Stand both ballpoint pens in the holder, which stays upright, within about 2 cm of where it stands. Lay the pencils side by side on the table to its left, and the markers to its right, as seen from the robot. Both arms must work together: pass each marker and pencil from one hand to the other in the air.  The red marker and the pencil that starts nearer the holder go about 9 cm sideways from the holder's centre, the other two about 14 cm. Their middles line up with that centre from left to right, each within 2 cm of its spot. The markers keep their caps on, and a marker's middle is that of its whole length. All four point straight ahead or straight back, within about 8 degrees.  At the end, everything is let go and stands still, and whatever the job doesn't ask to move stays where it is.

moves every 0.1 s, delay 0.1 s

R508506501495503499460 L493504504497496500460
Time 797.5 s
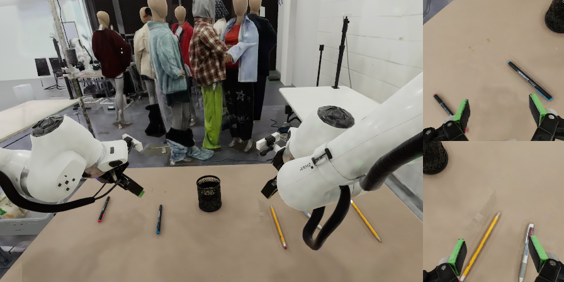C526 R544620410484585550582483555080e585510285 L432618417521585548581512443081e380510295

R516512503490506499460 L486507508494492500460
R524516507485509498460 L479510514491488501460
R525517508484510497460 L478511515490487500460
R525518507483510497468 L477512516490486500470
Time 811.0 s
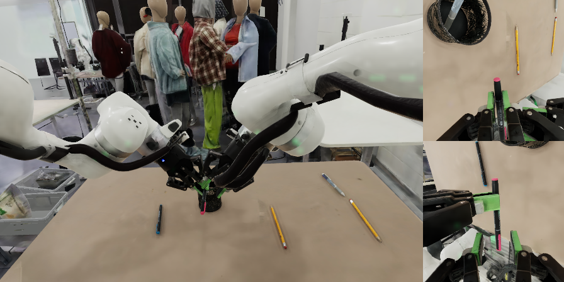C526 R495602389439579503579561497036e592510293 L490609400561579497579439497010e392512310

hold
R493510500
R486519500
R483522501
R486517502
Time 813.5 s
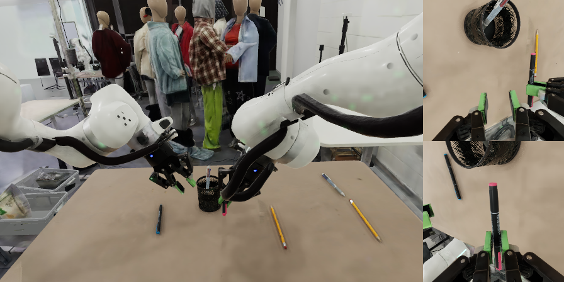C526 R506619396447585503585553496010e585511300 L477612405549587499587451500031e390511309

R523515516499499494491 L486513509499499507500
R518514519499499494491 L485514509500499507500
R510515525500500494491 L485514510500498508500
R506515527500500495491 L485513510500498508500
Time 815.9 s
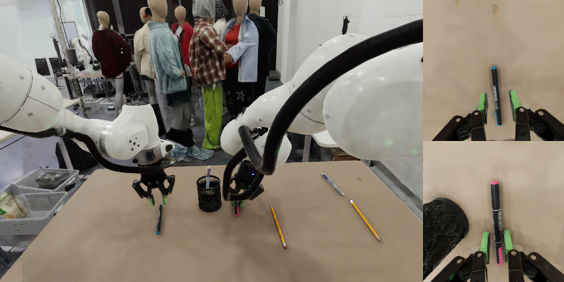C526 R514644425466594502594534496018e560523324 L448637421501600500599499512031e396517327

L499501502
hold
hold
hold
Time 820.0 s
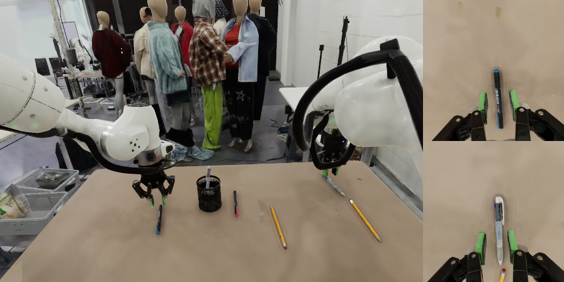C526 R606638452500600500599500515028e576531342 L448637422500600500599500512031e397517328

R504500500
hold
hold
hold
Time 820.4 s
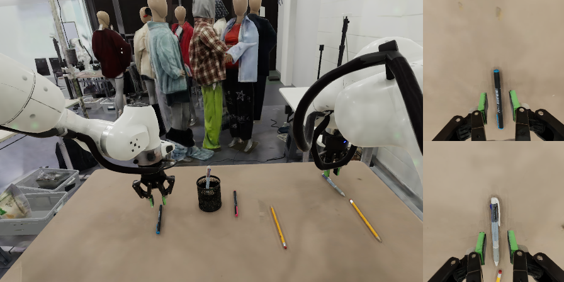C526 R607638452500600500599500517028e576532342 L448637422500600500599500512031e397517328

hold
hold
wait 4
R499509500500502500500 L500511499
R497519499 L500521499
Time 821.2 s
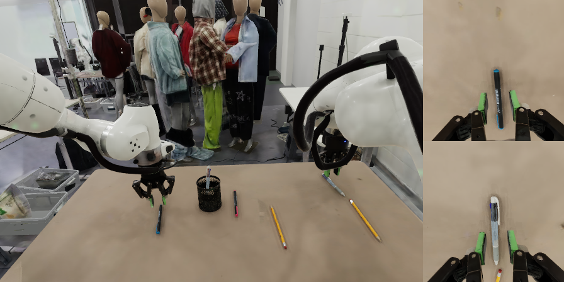C526 R607638451500600500599500515028e576532342 L448638421500600500599500512031e397518329

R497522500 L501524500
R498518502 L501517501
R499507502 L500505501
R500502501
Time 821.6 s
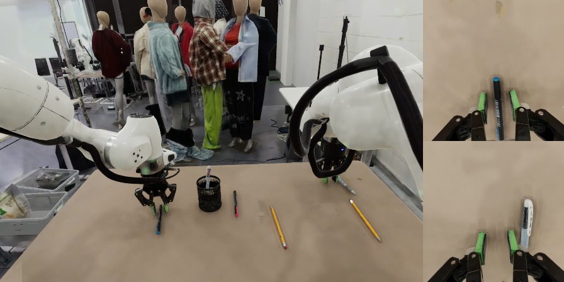C526 R606645451501600500599499515028e575533344 L448645421500600500599500512031e399519332

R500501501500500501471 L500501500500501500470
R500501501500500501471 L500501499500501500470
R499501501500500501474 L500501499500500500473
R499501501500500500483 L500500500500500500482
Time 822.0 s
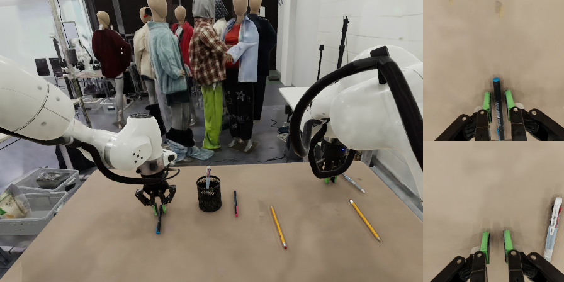C526 R606645451500600500599500515009e575533344 L448646421500600500599500511010e398519331

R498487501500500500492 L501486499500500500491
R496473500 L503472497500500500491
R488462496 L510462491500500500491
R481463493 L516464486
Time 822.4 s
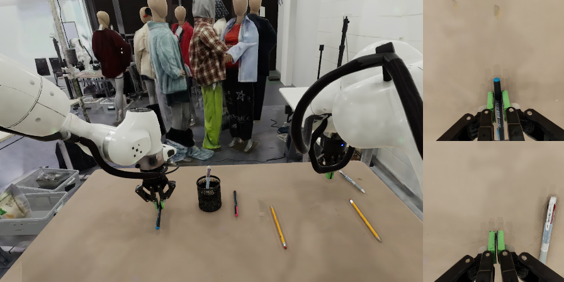C526 R604636452500600501599500515000e575531342 L449636421500600501599500511010e397518328

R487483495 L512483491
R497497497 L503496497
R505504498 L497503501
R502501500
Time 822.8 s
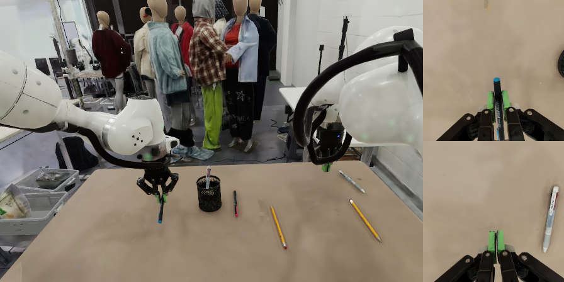C526 R600632450500600500599500514000e575528338 L452632418500600500599500512010e396516324

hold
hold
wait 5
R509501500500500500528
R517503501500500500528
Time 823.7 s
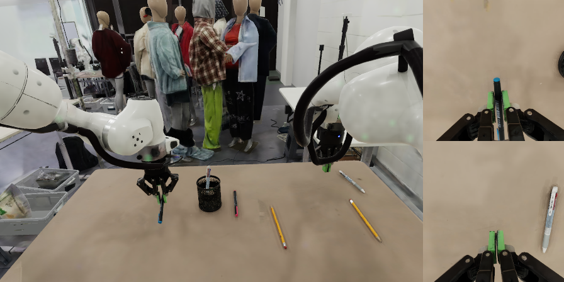C526 R601632450500600500599500514003e576529339 L452632418500600500599500511010e397516325

R526506501500500500526
R528507503500500500517
R528507504500499500509
R527506504
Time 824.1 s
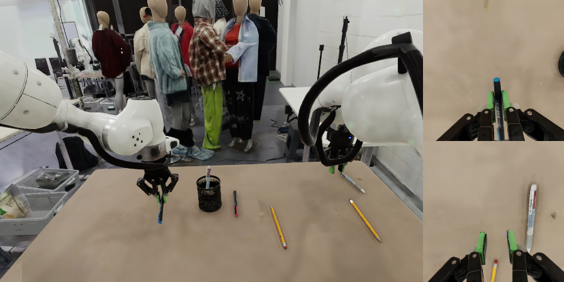C526 R613634450501600500599499515028e578530340 L452632418500600500599500511010e396516325

R516505502
R513504502
R512503502
R516504502
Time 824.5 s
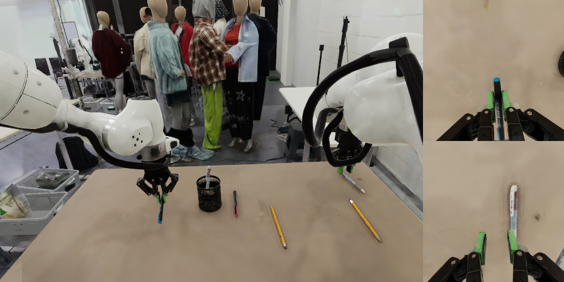C526 R620635451501600500599499515028e580531343 L452632418500600500599500511010e396516325

R513504502
R504502503
R504502502
R506502501
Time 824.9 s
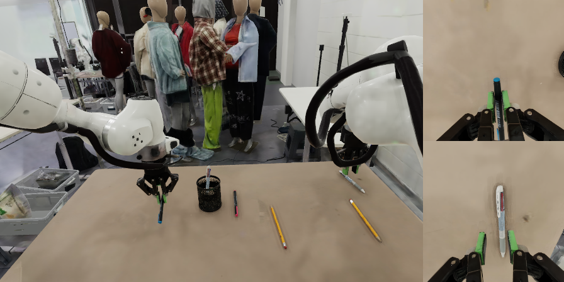C526 R623636451501600500599499515028e582532344 L452632418500600500599500511010e396516325

R508502501
R507502502
R506502502
R505502501
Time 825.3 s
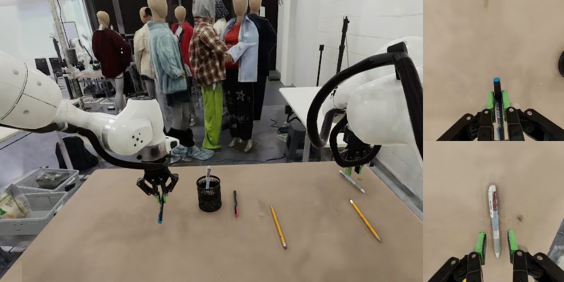C526 R627637451501600500599499515028e583533344 L452632418500600500599500511010e396516325

R502501501
hold
hold
hold
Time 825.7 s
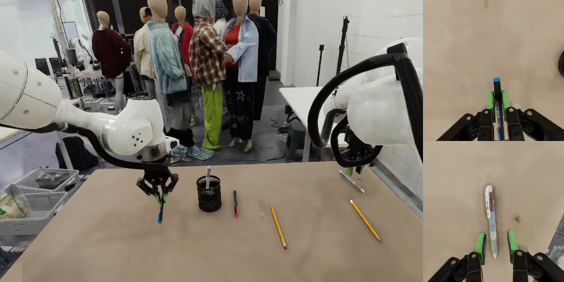C526 R627637451501600500599499515028e583533345 L452632418500600500599500511010e396516325

hold
R497505507
R493510512
R493516511
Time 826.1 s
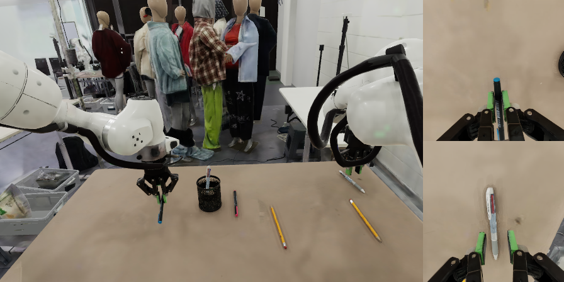C526 R626638452501600500599499515028e583534346 L452632418500600500599500511010e396516325

R496519506
R500515502
R501511501
R500505501
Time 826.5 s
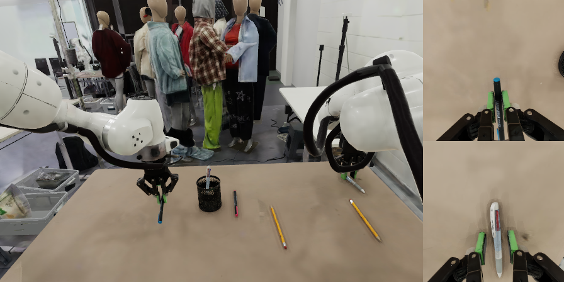C526 R625645454501600500599499515028e583538349 L452632418500600500599500511010e396516325

R500502500
R500501500500500500472
R500501500500500500472
R500501501500500500475
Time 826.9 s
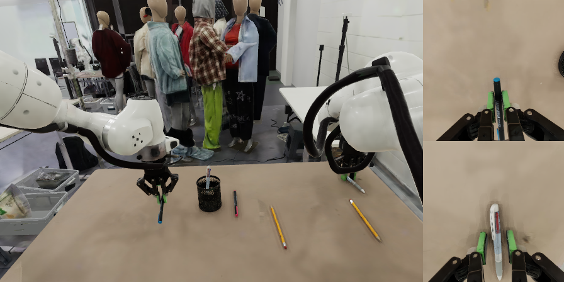C526 R625646454501600500599499515017e583538349 L452632418500600500599500511010e396516325

R500500501500500500483
R498486500500500500491
R496473499500500500491
R487462496500500500491
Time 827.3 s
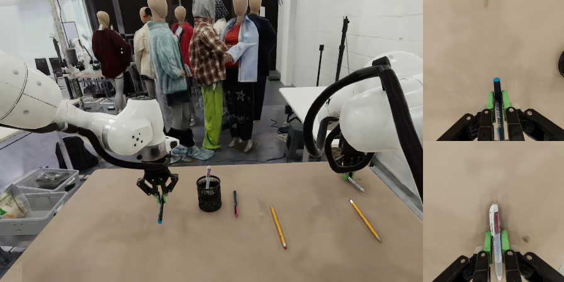C526 R624641455500600500599500515010e582537348 L452632418500600500599500511010e396516325

R481464493
R486482495
R497496497
R505504498
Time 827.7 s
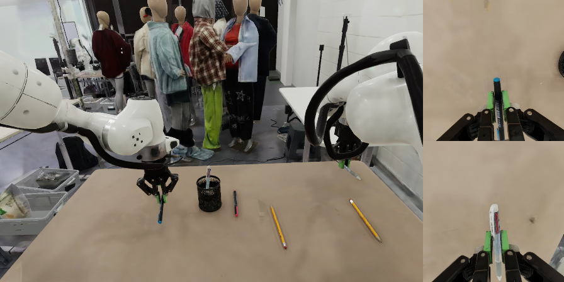C526 R619632454500600500599500515010e581532343 L452632418500600500599500511010e396516325

R502502499
R499499500
hold
hold
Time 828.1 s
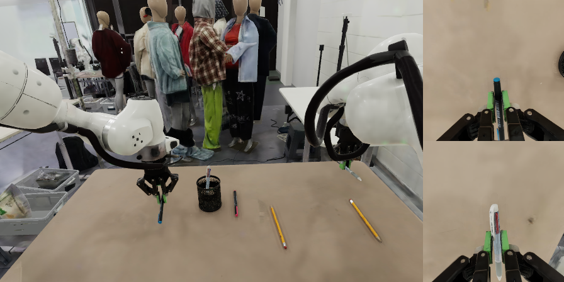C526 R619632454501600500599499515010e581532344 L452632418500600500599500511010e396516325

hold
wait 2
R487492498503501500491
R475484496505502500491
R476484495505501500491
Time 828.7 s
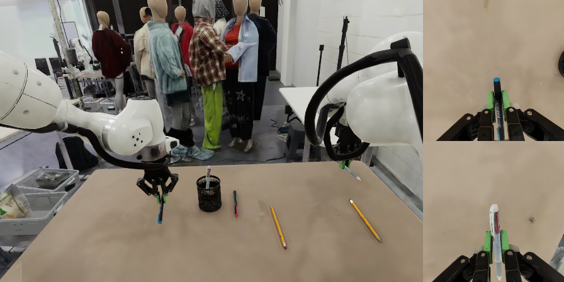C526 R614629453500600504599499514010e581530341 L452632418500600500599500511010e396516325

R480486494504501500491
R481487496506502500491
R469482495507502499491
R478486495505501499491
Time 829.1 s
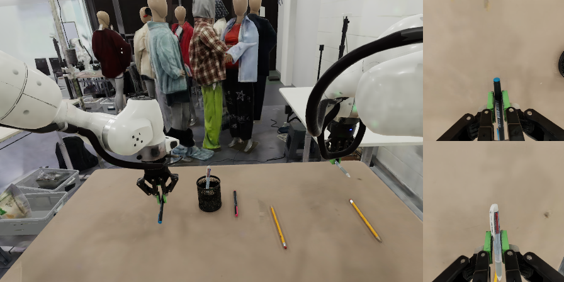C526 R604622452500599512599498512010e579524333 L452632418500600500599500511010e396516325

R483489496504501499491
R482487497505502500491
R468480494507502500491
R478486494504501500491
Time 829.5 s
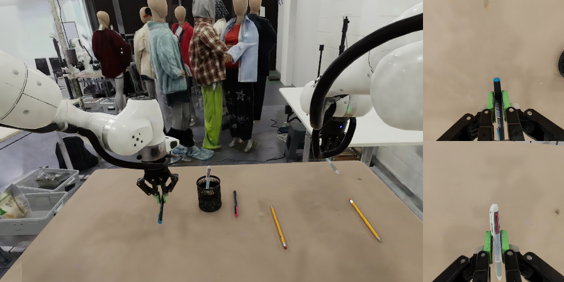C526 R596617451501598518599497510010e579520326 L452632418500600500599500511010e396516325

R484489496504501499491
R481487498505502499491
R468479496507502500491
R479486494505501500491
